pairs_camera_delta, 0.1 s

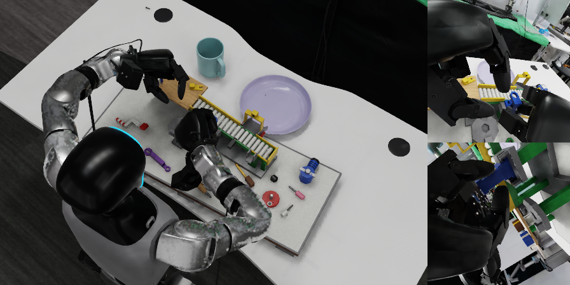R -19 -28 1458, 44 -13 89, -78 -55 31, 21, tips -9 70 130, -7 100 128, -48 45 62. L -95 -105 1404, 35 84 42, -94 30 18, 25, tips 5 -73 130, 6 -102 130, -40 -46 63. Camera 1383, 0 -50 -86

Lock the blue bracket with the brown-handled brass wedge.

R: position x=-13 y=+11 z=-13 rotation rx=+1.0 ry=-2.7 rz=+2.2 grip=+7 index index_x=+0 index_y=+0 index_z=+0 | L: position x=+0 y=+0 z=+0 grip=-3 thumb thumb_x=+0 thumb_y=+0 thumb_z=+0 index index_x=+0 index_y=+0 index_z=+0
